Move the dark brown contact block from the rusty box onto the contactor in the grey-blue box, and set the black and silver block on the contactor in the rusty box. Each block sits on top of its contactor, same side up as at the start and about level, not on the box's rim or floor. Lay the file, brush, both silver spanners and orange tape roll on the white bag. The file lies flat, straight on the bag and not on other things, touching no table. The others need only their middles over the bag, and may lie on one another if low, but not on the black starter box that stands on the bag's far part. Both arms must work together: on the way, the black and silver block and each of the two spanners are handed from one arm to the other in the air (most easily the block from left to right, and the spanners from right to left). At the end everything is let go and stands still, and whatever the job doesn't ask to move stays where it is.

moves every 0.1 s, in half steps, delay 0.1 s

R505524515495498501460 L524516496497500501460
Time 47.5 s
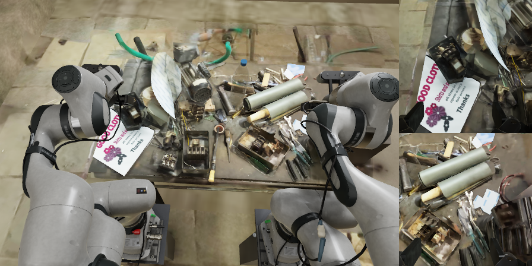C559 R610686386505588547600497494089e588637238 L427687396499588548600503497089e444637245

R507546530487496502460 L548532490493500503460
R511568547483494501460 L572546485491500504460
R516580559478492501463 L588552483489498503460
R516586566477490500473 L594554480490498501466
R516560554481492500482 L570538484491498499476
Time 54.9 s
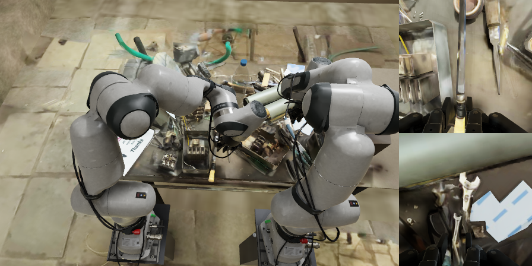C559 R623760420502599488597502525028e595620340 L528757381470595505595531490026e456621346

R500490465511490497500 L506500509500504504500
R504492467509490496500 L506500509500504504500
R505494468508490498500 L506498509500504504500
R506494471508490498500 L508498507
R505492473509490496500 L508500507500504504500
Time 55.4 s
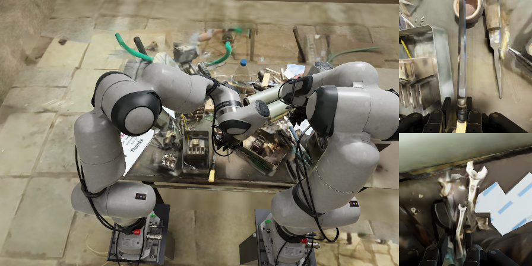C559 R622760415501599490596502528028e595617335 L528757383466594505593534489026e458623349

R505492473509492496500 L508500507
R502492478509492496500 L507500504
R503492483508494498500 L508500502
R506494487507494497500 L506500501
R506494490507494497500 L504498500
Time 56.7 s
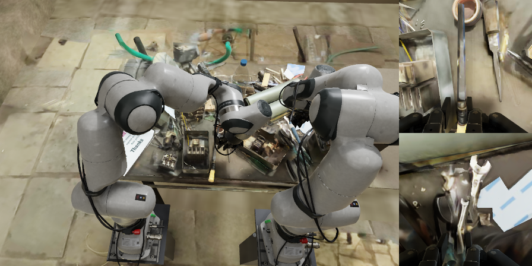C559 R622759412501600492595501531028e595616332 L529757384465593506593536488026e459625350

R504496493
R503496495
R504498498
R504498498
R504498498
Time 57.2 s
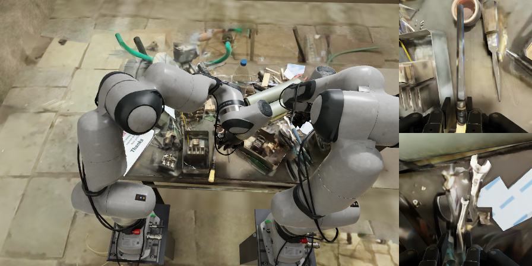C559 R622759411502600494595500532028e595615330 L529757384465593506593536488026e459625350

R504498498
R504498498
R504498498
R504500498
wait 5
R500504500 L498504503499500502500
R500508500 L497508505
R500510500 L496512507
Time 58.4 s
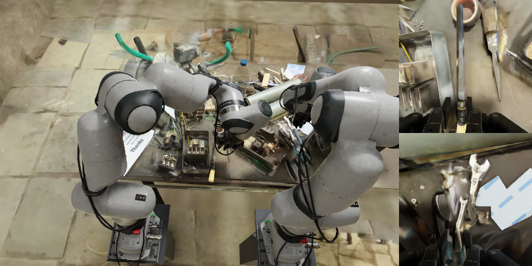C559 R623759411502600495595500532028e595615330 L529757384465593506592536487026e459625350

R500514500 L498516508
R500518500 L499518509501500503500
R499518502 L502520508
R501520503 L501520510
R501524503 L503522511502502504500
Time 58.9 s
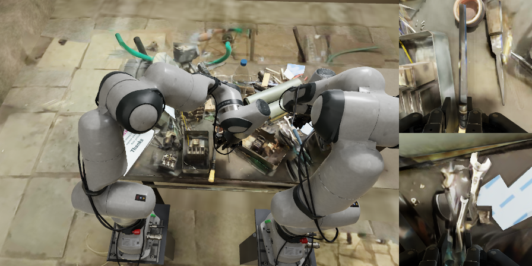C559 R622760410502600495595499532028e595615330 L527759385464593504592537488026e459626352

R501524505 L503520511
R501528505 L503522511
R501528505 L503522511
R501528505 L500520512
R499528506 L500522512503502502500
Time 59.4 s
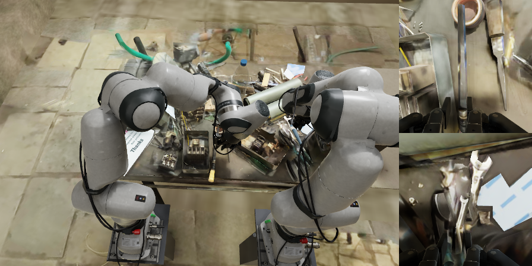C559 R623762410503600495594499533028e595615331 L526762386463593504592538487026e460627353

R499528506 L501522510
R499528506 L504522509505502503500
R499528506 L504522509
R499528506 L504524509
R496528507 L503522507
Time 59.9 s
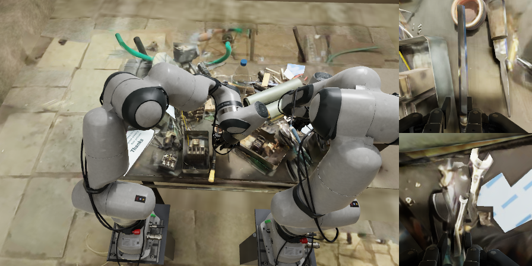C559 R623764410503600495594498533028e595616333 L525765388461592505591539486026e460629355

R496528507 L502524508
R496530507 L503524507
R496528507 L503524507
R496530507 L504526505
R496530507 L504526505504496498500
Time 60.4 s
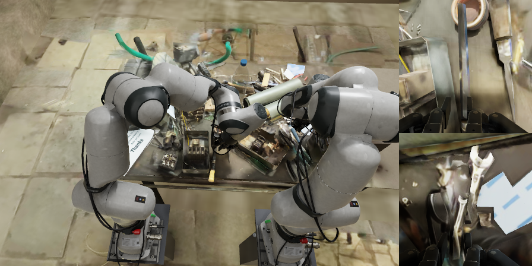C559 R623766409504600495594498533028e595617334 L524767388460592505590540485026e461630357

R496528507 L507526504504496498500
R494530506 L505528503505498496500
R493530508 L507528504507498497500
R493528508 L505526503507498497500
R493530508 L504528500507498497500
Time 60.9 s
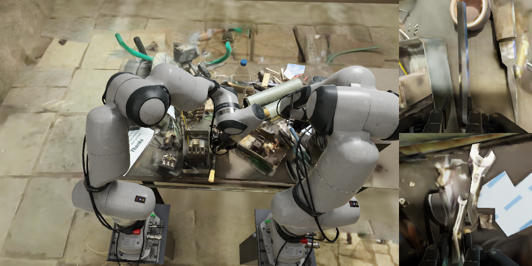C559 R623769409504600495594498533028e595618336 L522770389460592504590540485026e461631358

R496530507 L504528500507498497500
R496528507 L503526499507498497500
R496530507 L503528499507498497500
R496530507 L501528498505498496500
R496530507 L501528498505498496500
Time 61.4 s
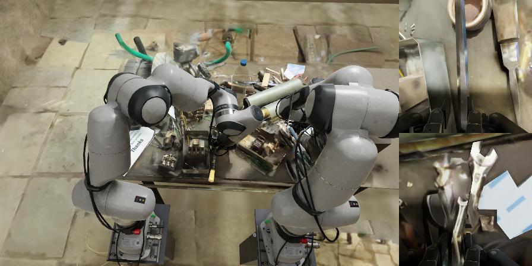C559 R623771409504600495594498533028e595619338 L522773389460592504590540485026e461633359

R496530507 L499528497505498496500
R496530507 L497528498507498497500
R495530509 L499524497505498499500
R495528509 L500520496505498499500
R495528509 L503514495505498499500
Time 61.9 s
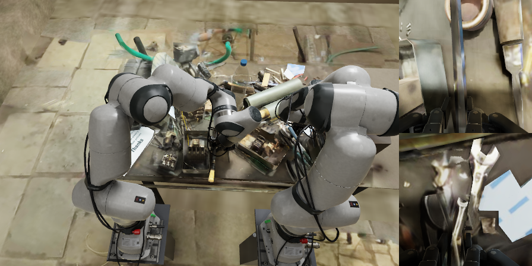C559 R623774409504600495594498533028e595620340 L521776390460592504590540485026e462634361

R495528509 L505512496507498497500
R495524509 L505510496507498497500
R497522510 L504510498507500497500
R497518510 L504510498507500497500
R497516510 L505510496507500497500
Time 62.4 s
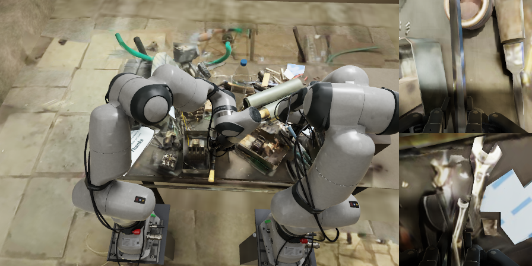C559 R623775408504600495594498534028e595620341 L521776390460592504590540485026e462634361

R497516510 L505510496507498497500
R495516511 L505510496507498497500
R495516511 L505510496507498497500
R497516510 L505510496507498497500
R498514511 L505510496507498497500
R498512511 L503508495
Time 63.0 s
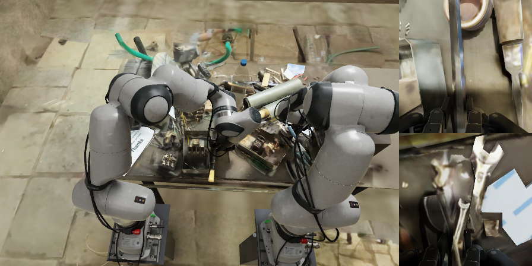C559 R623776408503600495594499533028e596621341 L521776390460592505591540486026e462634361

R498510511 L500508496
R500510512 L500508496
R501510510 L498506496
R501508510 L499504497
R499508509 L499504497
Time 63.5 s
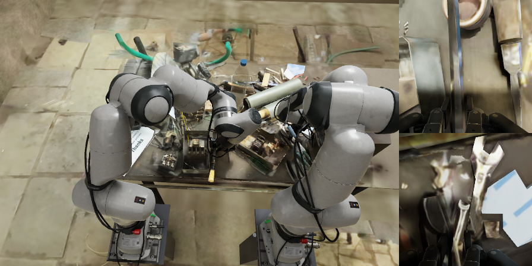C559 R623776409503600495594499533028e596621342 L521777389461592505591540487026e462634361

R499506509 L499504497
R499506509 L499504497
R499506509 L499504497
R500506507
R500506507
R500506507
R500506504
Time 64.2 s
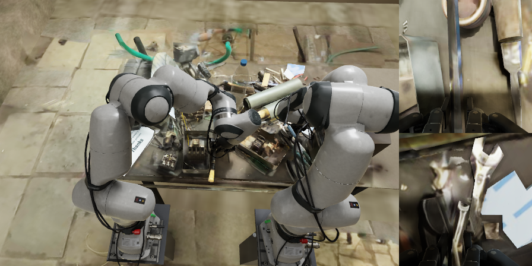C559 R623777409503600495595499533028e596621342 L521777389461592506591539487026e462634361

R500504504
R500504504
R500504504
R499506506
R500508507
R500508507
R501506505
R501504503
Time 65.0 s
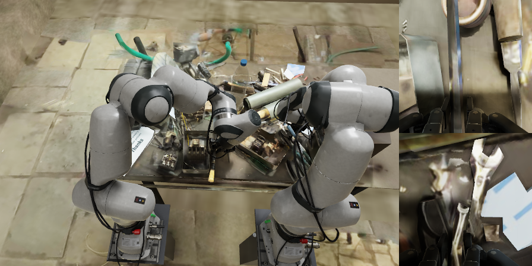C559 R623777410503600495595499532028e596622343 L521778389461592506591539487026e462634361

R501504503
hold
hold
hold
hold
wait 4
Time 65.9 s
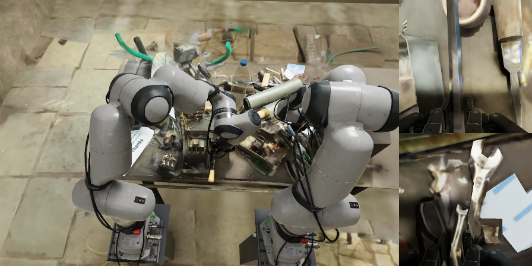C559 R623778410502600495595499532028e596622344 L521777389461592506591539487026e462634361

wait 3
R498500499498502499472 L500500500500500500475
R498500499498502499472 L500500500500500500475
R498500499498502499475 L500500500500500500478
R498498499498502499483 L500500500500500500483
R498498499498502499483 L500500500498500499483
